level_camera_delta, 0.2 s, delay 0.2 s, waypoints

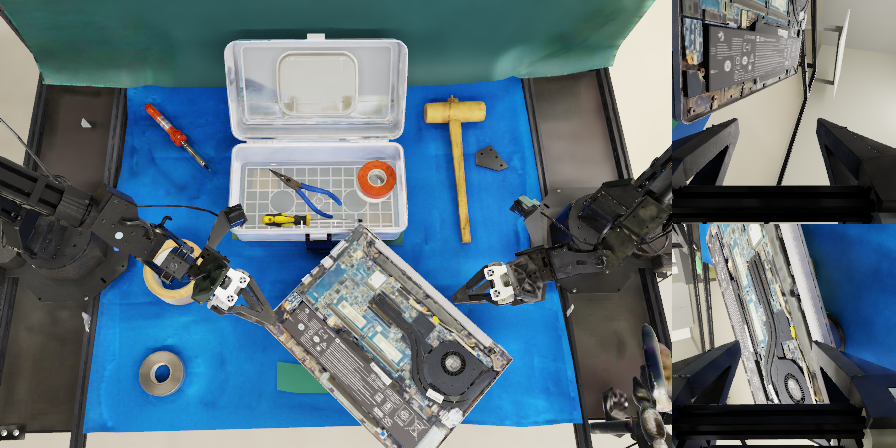R 210 852 176, -82 56 -15, 54 83 16, 52. L -98 838 139, 81 33 -48, 31 -94 -12, 53. Camera 1001, 1 94 33, 100 -1 0

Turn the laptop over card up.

R499517517499482508501 L502506471496479490499
